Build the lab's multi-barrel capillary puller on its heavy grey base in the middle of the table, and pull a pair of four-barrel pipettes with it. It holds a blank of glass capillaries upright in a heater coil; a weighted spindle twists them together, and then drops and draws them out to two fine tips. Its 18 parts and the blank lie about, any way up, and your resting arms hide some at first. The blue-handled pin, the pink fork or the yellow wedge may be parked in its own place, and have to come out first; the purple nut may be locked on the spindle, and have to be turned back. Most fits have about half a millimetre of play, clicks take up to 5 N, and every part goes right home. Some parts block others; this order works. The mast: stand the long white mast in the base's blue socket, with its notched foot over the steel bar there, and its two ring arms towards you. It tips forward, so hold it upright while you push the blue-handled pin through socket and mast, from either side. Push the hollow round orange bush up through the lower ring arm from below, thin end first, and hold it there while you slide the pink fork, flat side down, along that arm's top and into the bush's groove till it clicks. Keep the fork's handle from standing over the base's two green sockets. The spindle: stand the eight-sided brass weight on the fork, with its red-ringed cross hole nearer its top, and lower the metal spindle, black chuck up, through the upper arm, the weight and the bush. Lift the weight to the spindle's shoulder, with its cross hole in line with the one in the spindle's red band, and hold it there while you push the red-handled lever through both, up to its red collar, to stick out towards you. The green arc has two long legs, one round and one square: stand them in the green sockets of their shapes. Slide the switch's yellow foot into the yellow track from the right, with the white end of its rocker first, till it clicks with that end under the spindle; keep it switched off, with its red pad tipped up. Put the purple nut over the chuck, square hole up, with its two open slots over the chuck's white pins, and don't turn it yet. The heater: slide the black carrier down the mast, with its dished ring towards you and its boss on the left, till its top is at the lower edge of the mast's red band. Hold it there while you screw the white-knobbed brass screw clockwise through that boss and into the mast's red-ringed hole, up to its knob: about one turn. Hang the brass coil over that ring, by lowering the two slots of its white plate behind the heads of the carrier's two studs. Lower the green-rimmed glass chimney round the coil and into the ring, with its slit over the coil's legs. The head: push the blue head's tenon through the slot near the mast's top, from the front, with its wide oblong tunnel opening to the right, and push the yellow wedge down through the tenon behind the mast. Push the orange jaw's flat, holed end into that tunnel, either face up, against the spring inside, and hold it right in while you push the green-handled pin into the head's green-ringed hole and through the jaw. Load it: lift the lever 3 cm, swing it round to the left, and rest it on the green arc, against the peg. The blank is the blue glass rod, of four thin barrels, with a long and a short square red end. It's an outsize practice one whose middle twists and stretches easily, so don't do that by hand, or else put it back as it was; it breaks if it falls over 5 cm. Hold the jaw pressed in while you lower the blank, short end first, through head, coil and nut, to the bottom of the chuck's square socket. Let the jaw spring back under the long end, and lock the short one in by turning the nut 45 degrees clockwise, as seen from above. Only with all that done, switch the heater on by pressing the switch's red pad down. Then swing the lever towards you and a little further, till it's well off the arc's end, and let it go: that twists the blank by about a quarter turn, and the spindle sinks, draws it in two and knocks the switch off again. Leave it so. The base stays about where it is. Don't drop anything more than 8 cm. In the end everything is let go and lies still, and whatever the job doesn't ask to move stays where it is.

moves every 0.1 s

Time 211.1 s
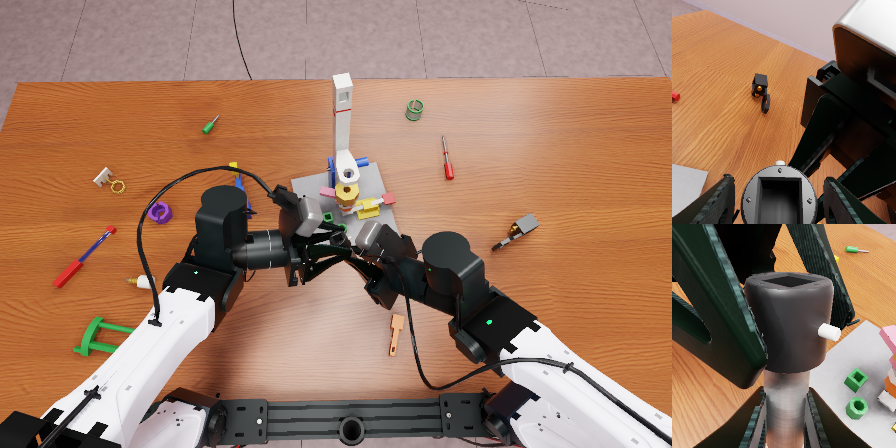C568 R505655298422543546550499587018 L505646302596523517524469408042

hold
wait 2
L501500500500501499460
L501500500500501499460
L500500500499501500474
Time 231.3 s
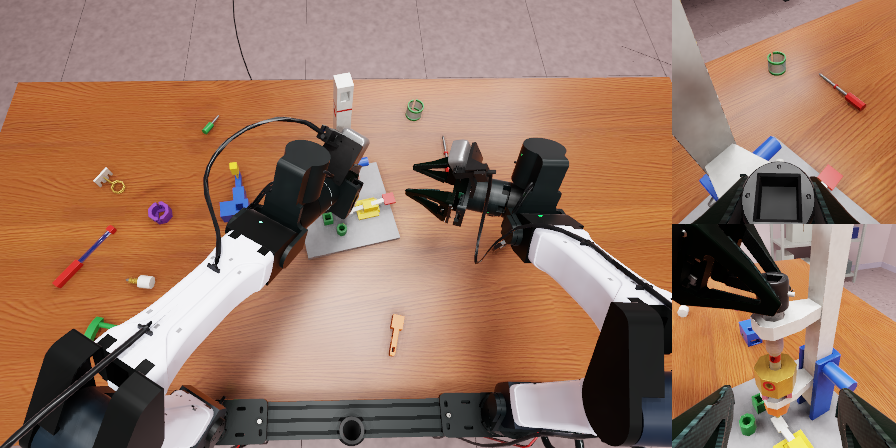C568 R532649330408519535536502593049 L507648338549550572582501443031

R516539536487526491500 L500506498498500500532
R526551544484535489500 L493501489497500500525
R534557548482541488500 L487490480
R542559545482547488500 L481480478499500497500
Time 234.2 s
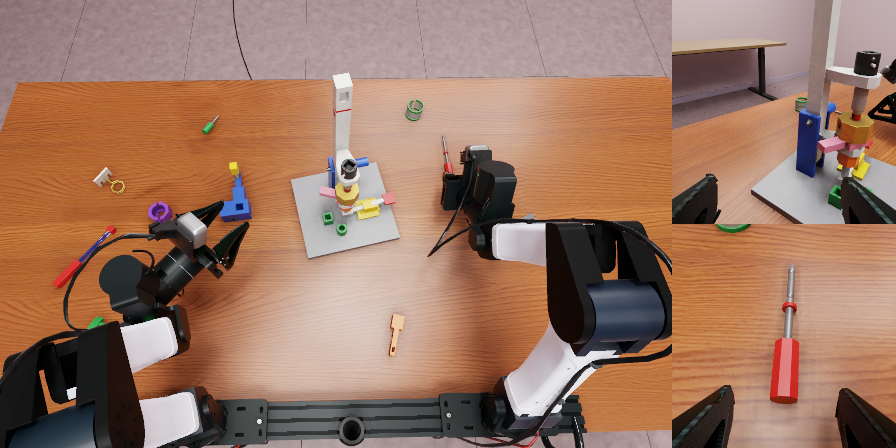C568 R566691356495558581600501505049 L458655318564502577577499436058

R498496505 L497493499
R498496505 L497494499
R499496505 L497494499
R498496505 L498494499
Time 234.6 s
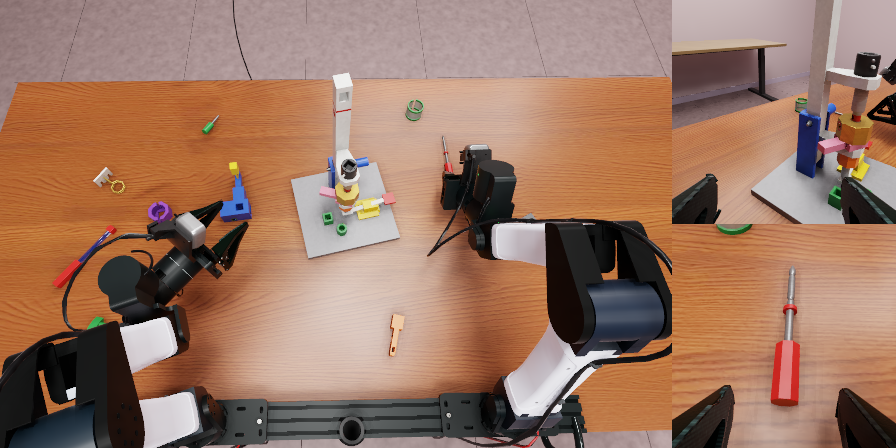C568 R566691357495557582600501505049 L457654318564501577577499436058

R499498504 L498494499
R499498503 L498494499
R499498503 L498494499
R499498503 L498494499
R499498503 L498494499
R499498503 L499494499
R499498503 L499494499
R499498503 L499494499
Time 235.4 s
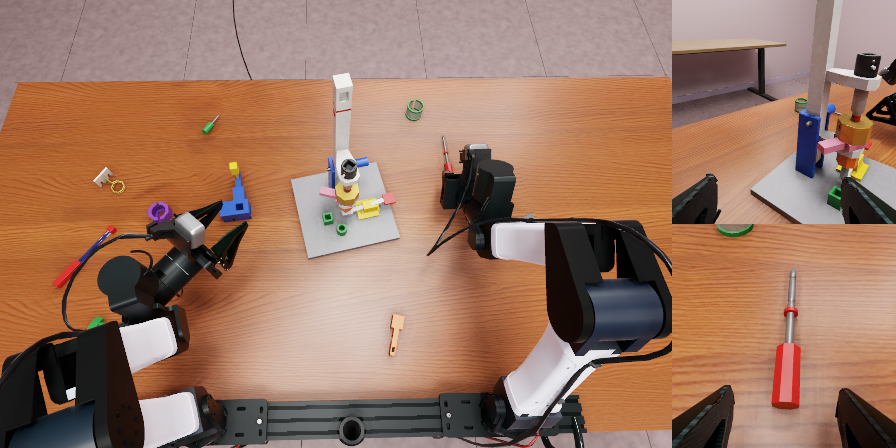C568 R566691357495557582600501505049 L457654318564501577577498436059

R500498503 L499494499
R500498502 L499494499
L499495499
L499496500
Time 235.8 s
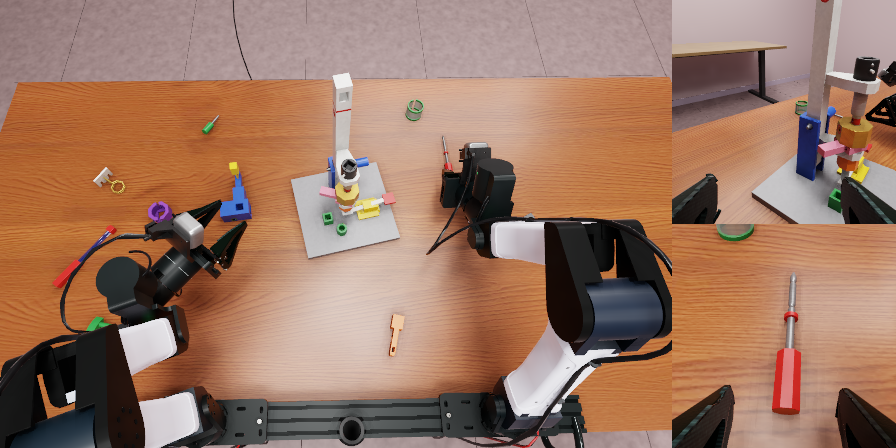C568 R566690358495557582600501505049 L457653317564500577577499436059

hold
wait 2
R500507506500502500500
R499515513501504500500
R499522516500504500500
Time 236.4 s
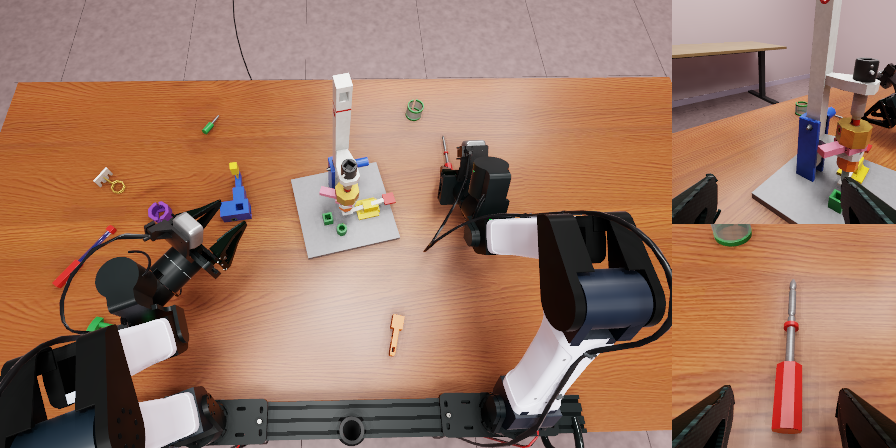C568 R565693361496555583600500504049 L457653317564500577577499436059

R500526514499504501500
R502516509499503501500
R502507504
hold
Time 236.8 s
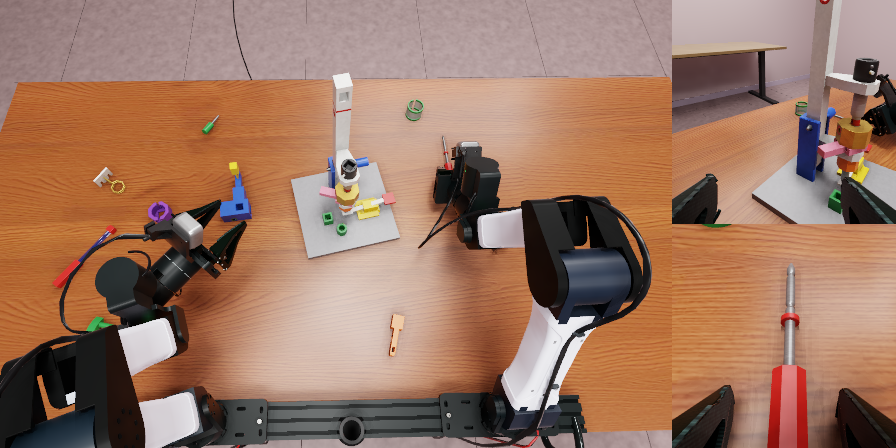C568 R565698364498556583600500502049 L457653317564500577577499436059

hold
hold
hold
R500501499500501501460
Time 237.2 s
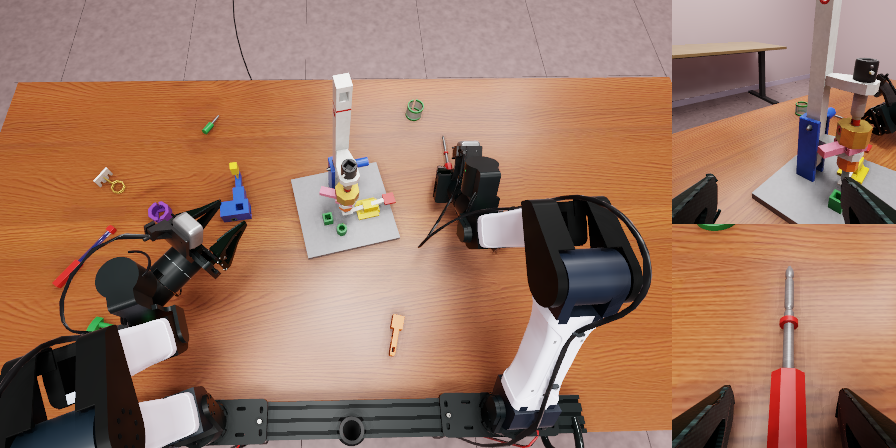C568 R565698364498556583600501501038 L457653317564500577577499436059

R500501499500500500460
R500501499500500500474
R500501499500500500486
R500501499500500500486
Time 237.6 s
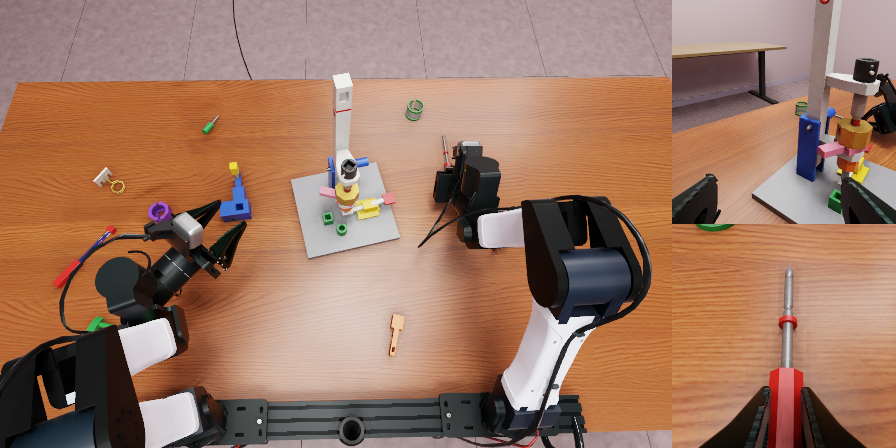C568 R565698364499556583600501501015 L457653317564500577577499436059

R500501499500500500486
hold
hold
R500502499
R500502499
R500502499
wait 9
R500491499 L503503505498503502500
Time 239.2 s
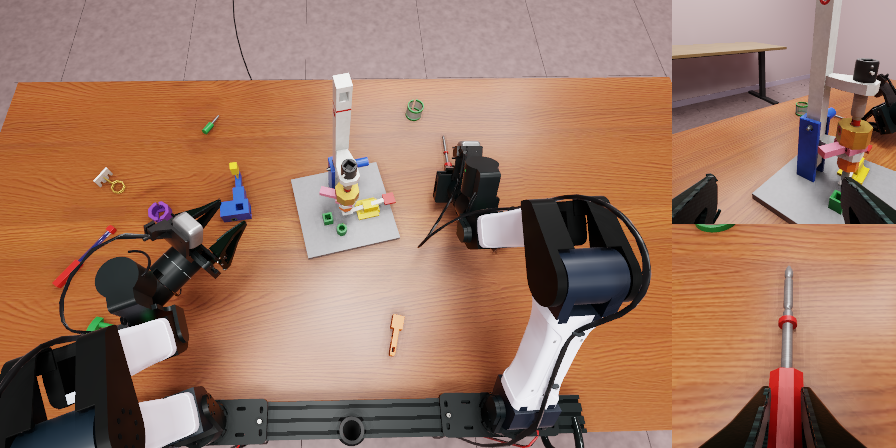C568 R565698364499556583600501501015 L457653318564501577577498436059

R500482499 L506507511497505503500
R500468496499498500490 L514509518498510507500
R500455494499497500490 L522514522498514509500
R498446483499490503490 L534520525498520511500
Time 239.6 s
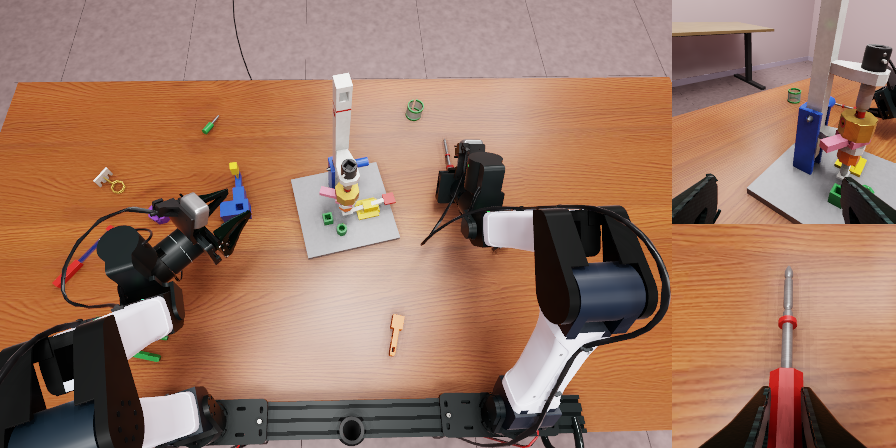C568 R565693360498562579600501502015 L460656325570509571571495430059

R496442473499484505490 L540521525499524513500
R491445456498477508490 L546519521501528513500
R487454442496473510490 L549515517504530512500
R469465436497466512490 L551511511507530510500
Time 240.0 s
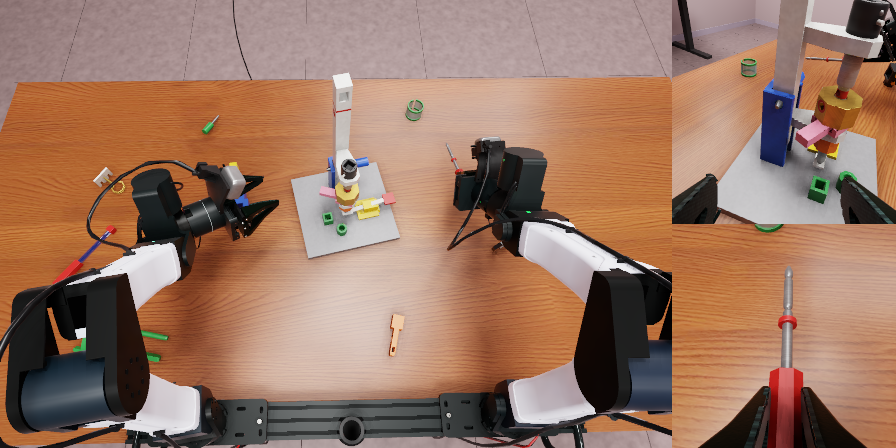C568 R564678347480566572598509518015 L473663333585523548551492414059

R452469438500460514490 L551509506508529508500
R441475440503456514490 L547507501508527505500
R439478440505455515490 L543506498508525503500
R444479444507459515490 L538507497508519501500
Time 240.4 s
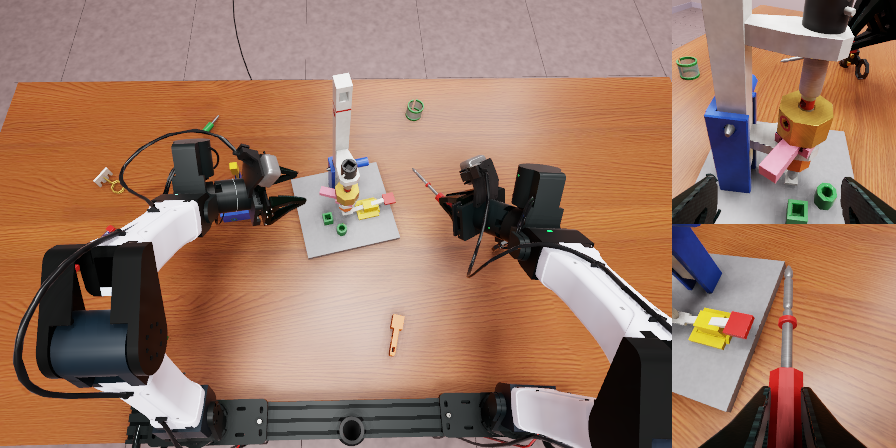C568 R550672329448563558583521552015 L486664335593527526528494404059

R449478446508462516490 L535508497508514500500
R457478453507468514490 L531510497504509499500
R465480458506473513490 L528512498501506499500
R477484470505482510490 L520512497498504499500
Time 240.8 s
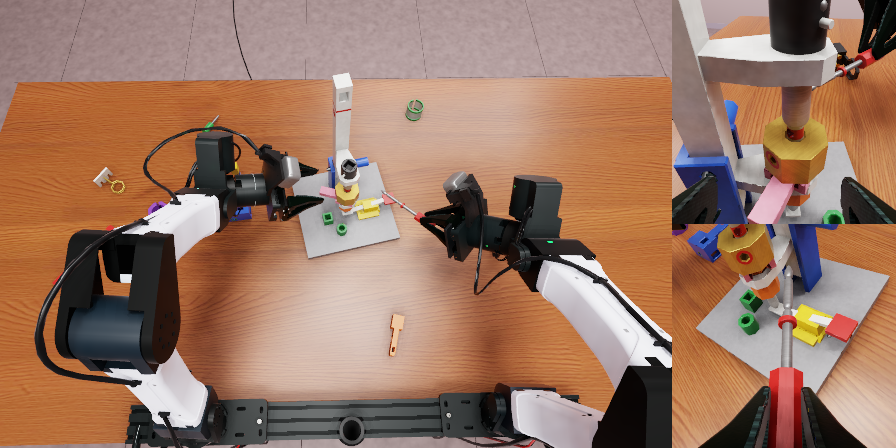C568 R540667318427553543563526573015 L494664336595525520520503402059

R485489479504488507490 L513512496495502500500
R490493484502492505490 L508512496495502500500
R493495486501494505490 L507512496497502500500
R494496487501495504490 L507511497497502500500
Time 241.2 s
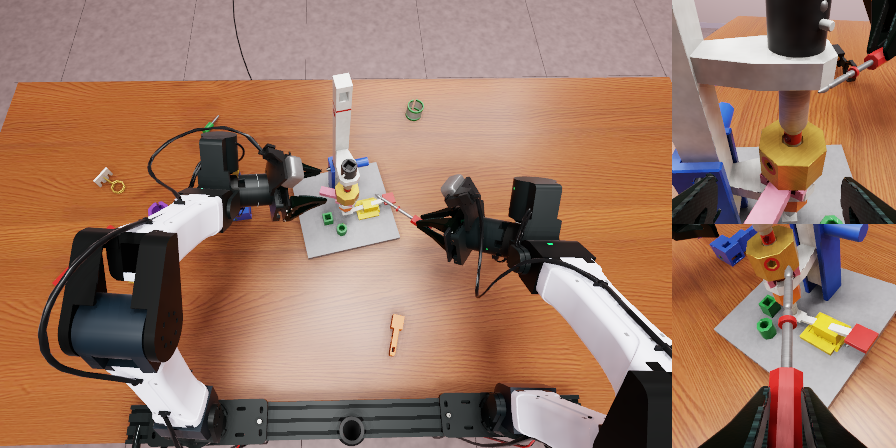C568 R538666317424551541559526577016 L495664336595525519520502402059

R494496487500495504490 L507511496497502500500
R495495488501496504490 L507511496497502500500
R495495489501496504490 L507511496497502501500
R495496489500496503490 L507511496497502501500
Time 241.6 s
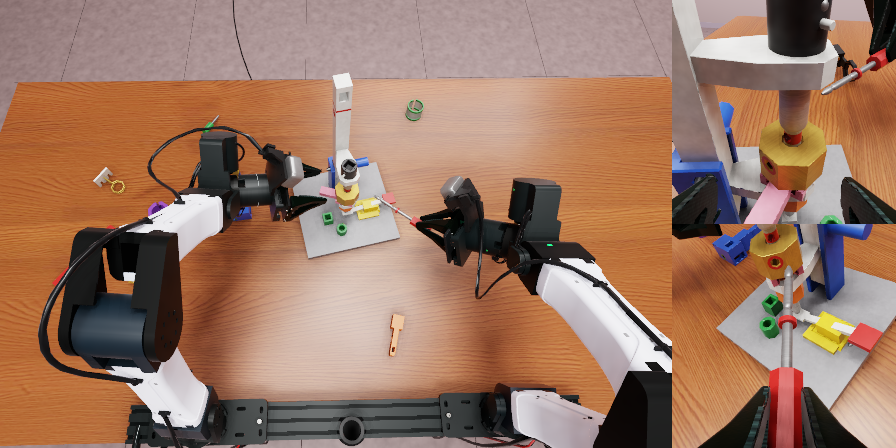C568 R538666316424550540558526577016 L495664336595525519520501402059

R495495490501496503490 L507511497498502500500
R495495490501496503490 L507510497
R495495490501496503490 L507510497
R495495490501496503490 L507511496497502501500
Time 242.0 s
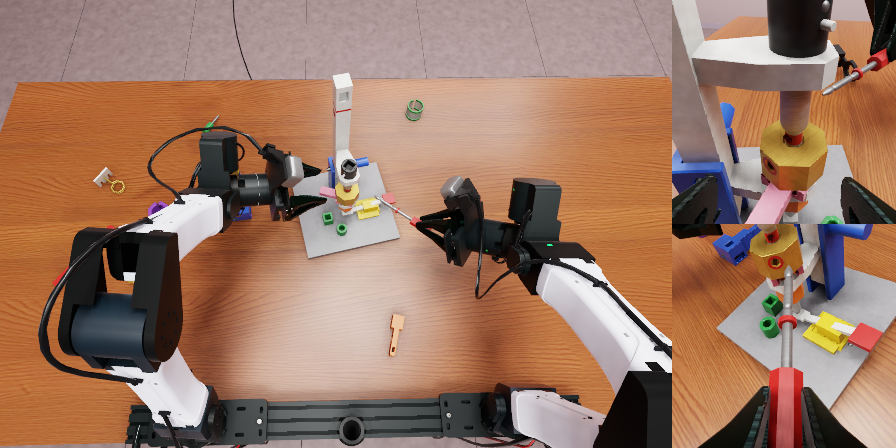C568 R538666316424550540558526577016 L495664336595525520520502402059

R495495490501496503490 L507511496497502501500
R495495490500496503490 L507511496497502501500
R496497491500497503490 L507510497
R497498493500498502490 L507510497
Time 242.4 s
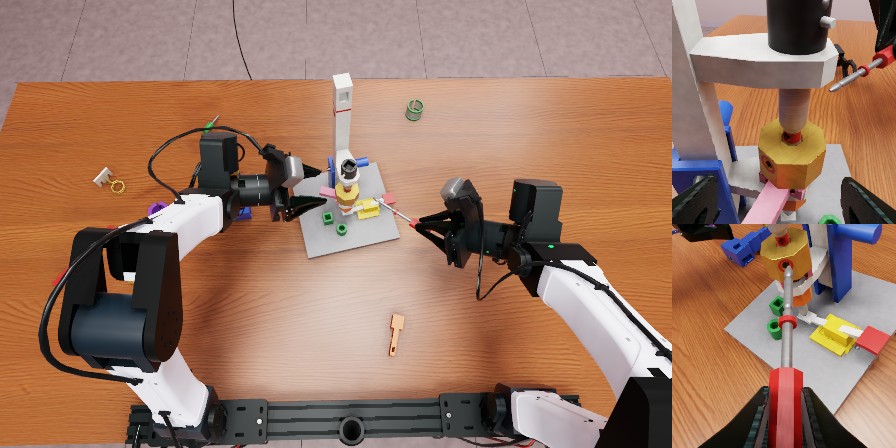C568 R537665315422549539556526578016 L495664336595525519520501402059

R498499495 L507510497
R498498496 L507510497
R498499496 L507510497
R498499496 L506509497
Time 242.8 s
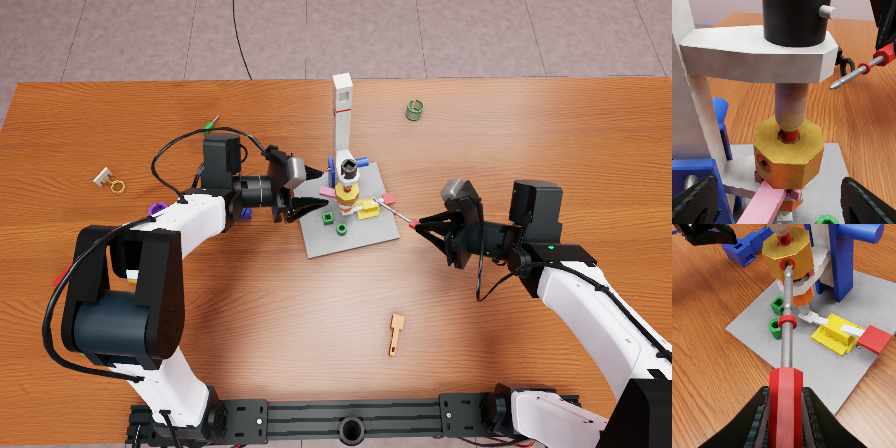C568 R537665315422549539556526578016 L496666335595526518519500402059

R498499496 L504505498
R498499496 L502502499
R498499496
R498499497
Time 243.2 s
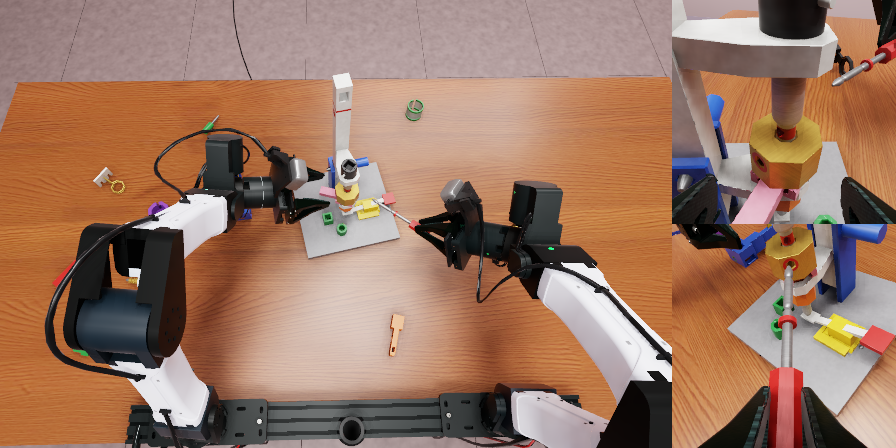C568 R537665314422549539556527579016 L497666335595526518518499402059

R499499498
hold
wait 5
L504502501
L509503501
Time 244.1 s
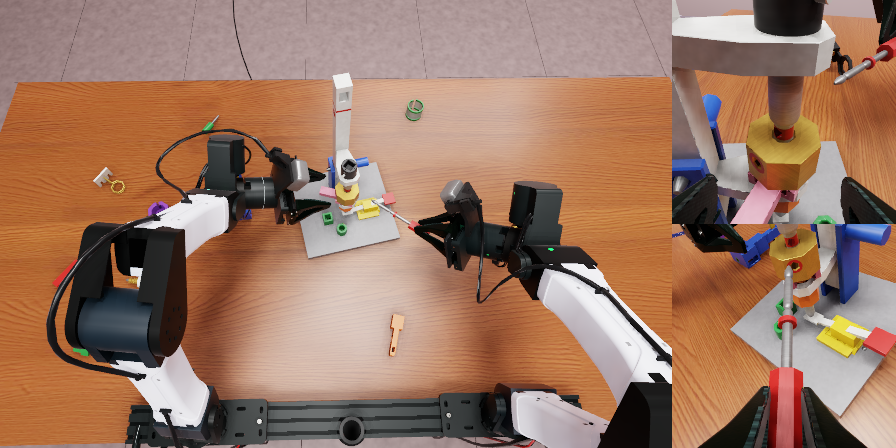C568 R537664314421548538555527579016 L498667335595526517518500402059

L513504502501499499500
L514504501
L514509499496498500500
L514514497493498500500
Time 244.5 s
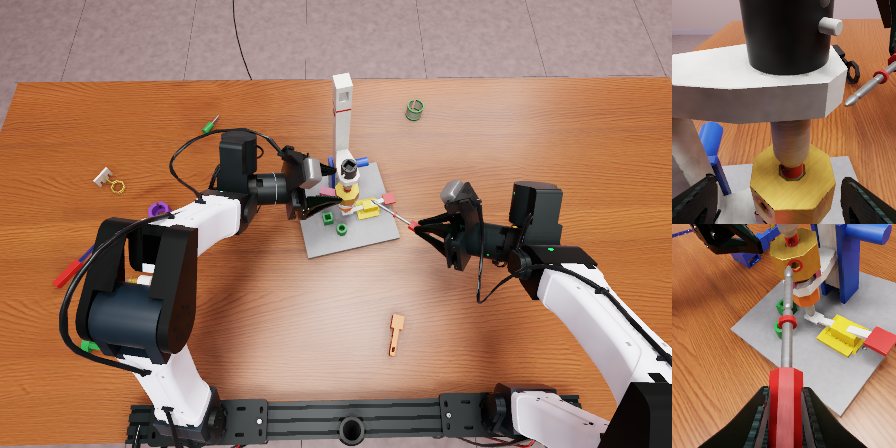C568 R537664314421548538555527579016 L503666337595524518517507402059

L515516497493498500500
L516516498493498500500
L510514497493498501500
L503511497494498501500
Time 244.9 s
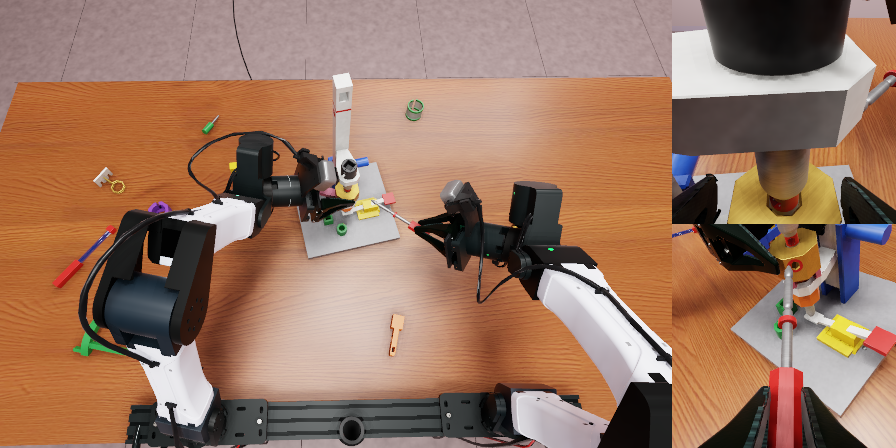C568 R537664314421548538555527579016 L509669337595525517516504401059

L498506498496498500500
L497505498496498500500
L497505498496498500500
L497505498497498500500
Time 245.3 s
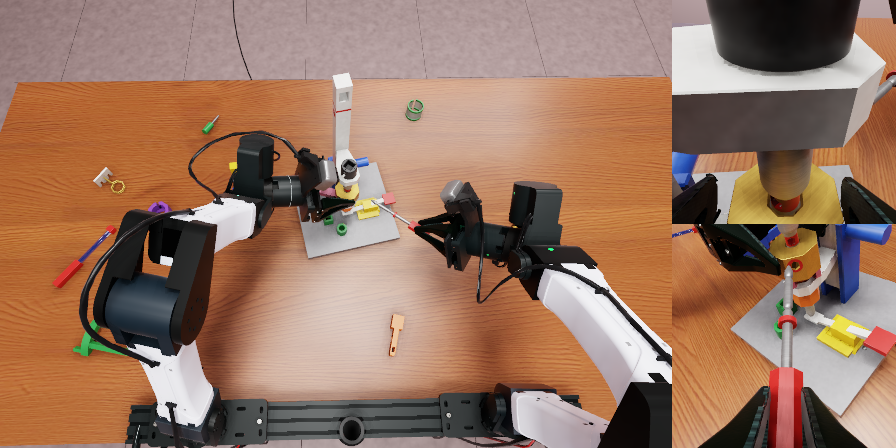C568 R537664314421548538555527579016 L509669337595525517517503402059

L497505498497498500500
L498505497
L498505497497499500500
L497505497
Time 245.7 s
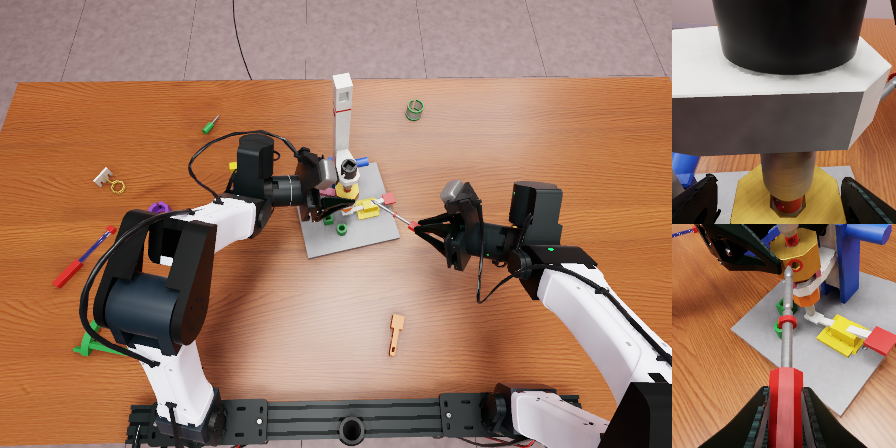C568 R537664314421548538555527579016 L509669338595525518518503402059

L497505497
L498505497
L498505497
L498505497
L498505497
L498505496
L498505497
L498505497
L498504497
L498504497
L498504497
L498504497
L498504497
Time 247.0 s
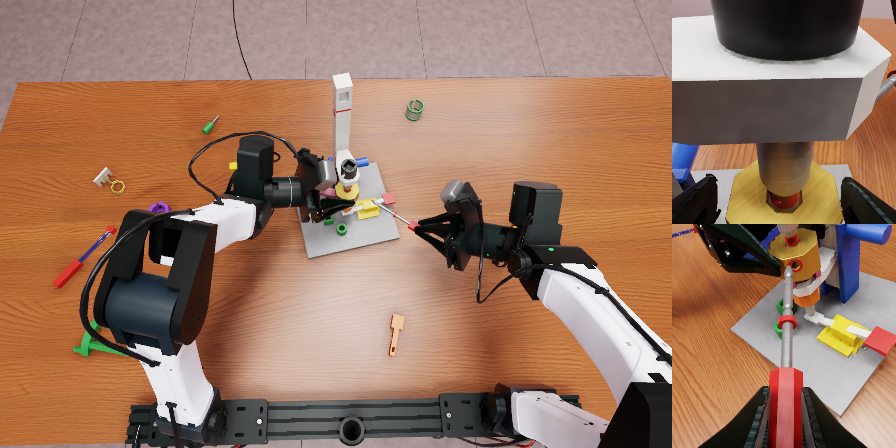C568 R537664314421548538555527579016 L509670337595525517518501402059

L498503498
L498501499
hold
hold
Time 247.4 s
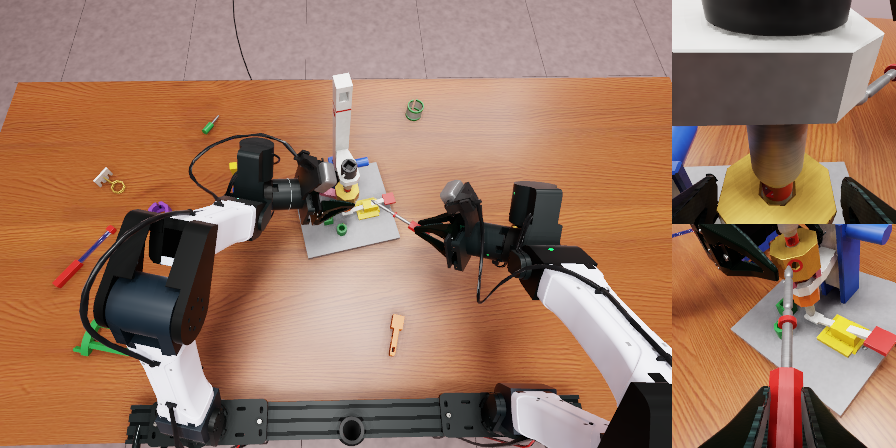C568 R537664314421548538555527579016 L508671336595526517518500402059

hold
hold
L500499500501500500460
L500499500501500500460
L500499500500500500460
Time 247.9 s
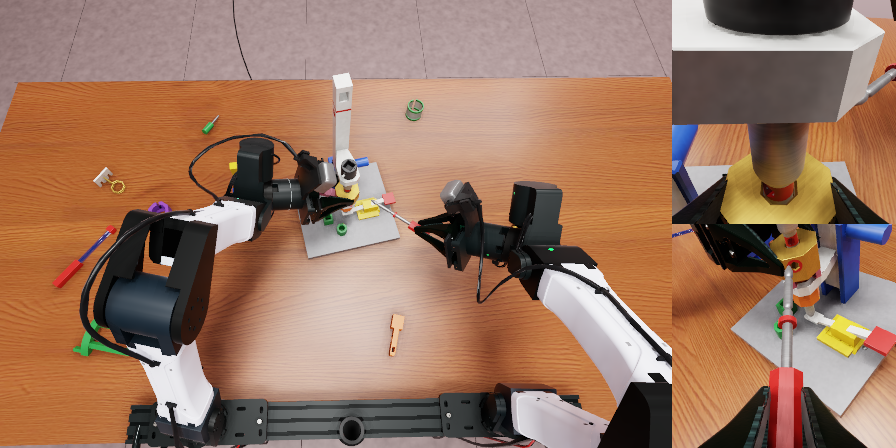C568 R537664314421548538555527579016 L508671336595525518518500402044

L500499500500500500460
L500499500500500500460
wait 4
R497501502 L501494500502501499490
R494501503 L501489500503502499490
R492501505 L502485500504502498490
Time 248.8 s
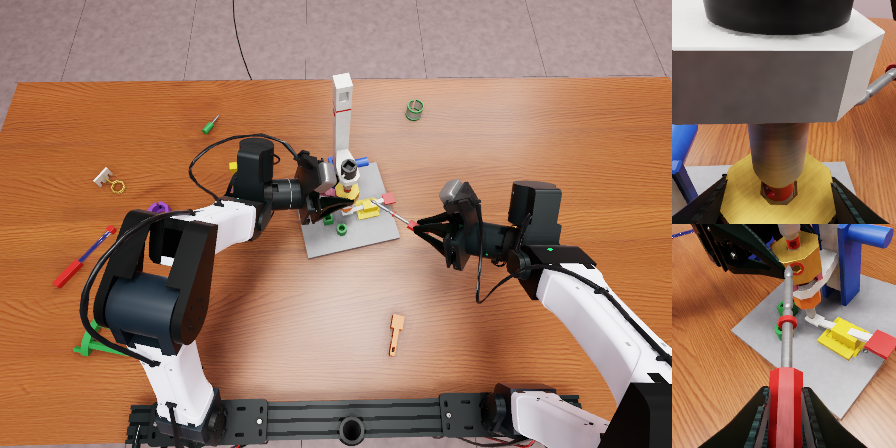C568 R536664314421548538554526580015 L508671336595525518518500402044

R491503506 L502480500505503498490
R491505507 L502477500504503498490
R492507508 L502474500505503497490
R495507507497502499490 L503471500506503497490
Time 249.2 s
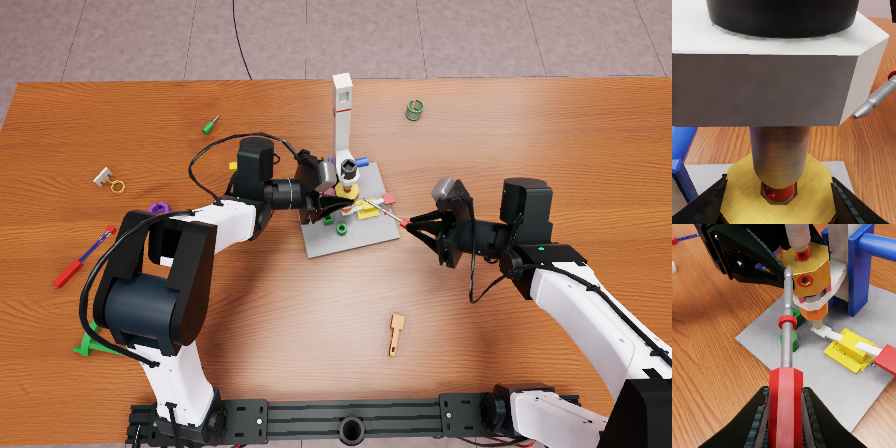C568 R532664315420546537553526581016 L508671336595526517518499402044

R499506506498503499490 L503468500506503497490
R500505506499502499490 L502468500506503497490
R500504505 L502468500507503497490
R500505505498502499490 L502472500506503497490
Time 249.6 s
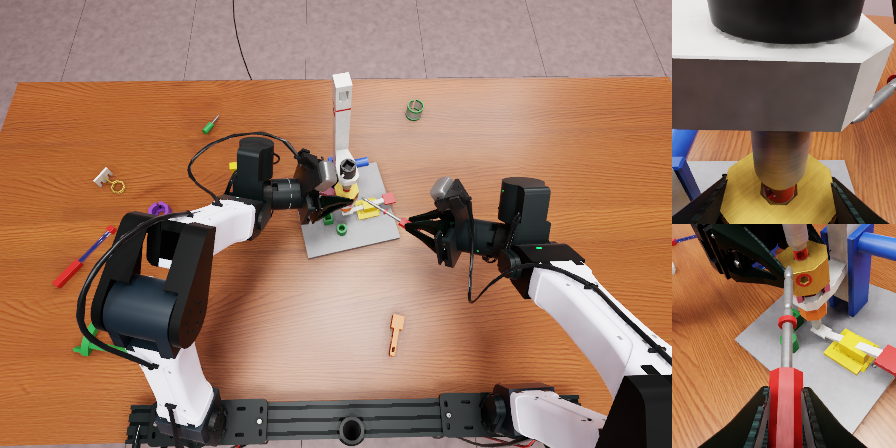C568 R532664315420546537553527581016 L508670337594527518520499402044

R500505505 L502475500505503497490
R500505505 L503475500505503497490
R500504505 L503475499505503497490
R500504504 L503475499505503497490
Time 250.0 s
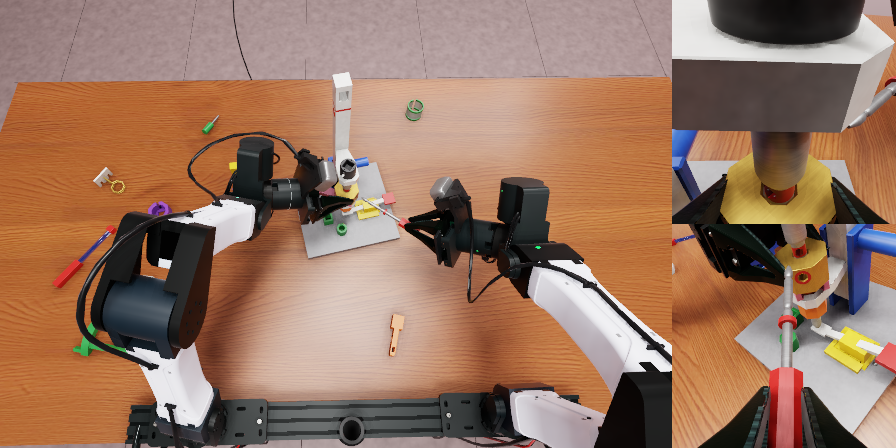C568 R532665315420547537553528580016 L508670337594528518520499402044

R500503504 L502475500505503497490
R500502504 L502475500505503497490
R500502504 L502475500506503497490
R500502504 L503475500506503497490
R500502504 L503475499505503497490
